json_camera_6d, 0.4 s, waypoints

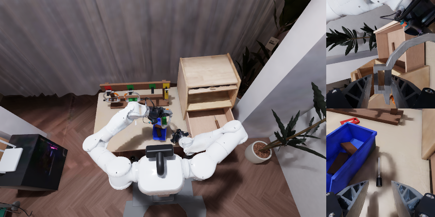R 104 203 1343, -29 -20 93, 91 -36 21, 38. L 44 35 1147, 92 10 38, -39 41 83, 26. Camera 1333, -1 -50 -87
{"right": {"position": [0.104, 0.203, 1.343], "rotation": [-0.299, -0.909, -0.292, 0.908, -0.365, 0.206], "gripper": 0.038}, "left": {"position": [0.044, 0.035, 1.147], "rotation": [0.071, 0.908, -0.413, -0.387, 0.407, 0.828], "gripper": 0.026}}

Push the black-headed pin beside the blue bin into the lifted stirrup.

{"right": {"position": [0.097, 0.213, 1.388], "rotation": [-0.305, -0.906, -0.295, 0.911, -0.368, 0.189], "gripper": 0.038}, "left": {"position": [0.044, 0.035, 1.147], "rotation": [0.071, 0.908, -0.413, -0.387, 0.407, 0.828], "gripper": 0.000}}
